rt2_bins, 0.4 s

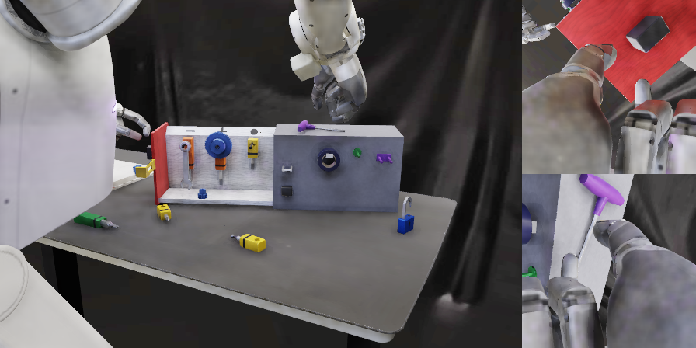R 535 -322 221, 30 61 -73, -22 79 57, 30, tips -44 -80 197, -41 -117 196, -23 -77 97, -3 -80 91, 15 -86 82. L 426 92 150, 23 -80 -55, 94 33 -9, 37, tips -45 76 198, -43 120 198, -20 77 100, 0 78 93, 19 82 85. Camera -416 -695 397, 84 46 -29, 48 -87 0

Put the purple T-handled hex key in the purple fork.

0 135 168 123 68 128 182 171 128 128 128 128 128 128 128 128 128 128 128 128 128 128 128 128 128 128 128 128 128 150 128 128 128 128 128 128 128 128 128 128 128 128 128 128 128
